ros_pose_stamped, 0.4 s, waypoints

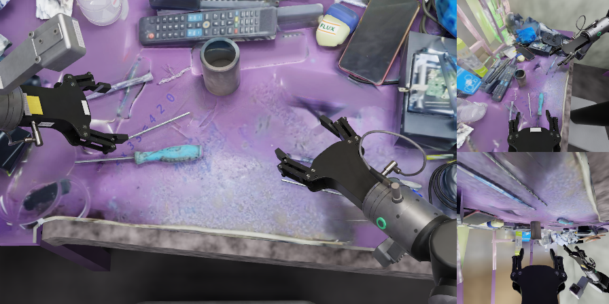R 393 -104 133, 69 52 -50, -60 80 0, 69. L 431 159 139, 22 -65 -73, -95 -32 0, 70. Camera 151 9 851, 30 -1 -95, -1 -100 1
right_pose: {position: {x: 0.3932, y: -0.1037, z: 0.1335}, orientation: {x: -0.272, y: 0.822, z: 0.160, w: 0.475}}
right_gripper: {position: 0.0690}
left_pose: {position: {x: 0.4314, y: 0.1588, z: 0.1394}, orientation: {x: 0.755, y: -0.544, z: 0.298, w: 0.213}}
left_gripper: {position: 0.0704}

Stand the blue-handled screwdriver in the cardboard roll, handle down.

right_pose: {position: {x: 0.3931, y: -0.1038, z: 0.1334}, orientation: {x: -0.272, y: 0.822, z: 0.160, w: 0.475}}
right_gripper: {position: 0.0704}
left_pose: {position: {x: 0.4173, y: 0.1476, z: 0.0896}, orientation: {x: 0.724, y: -0.620, z: 0.234, w: 0.191}}
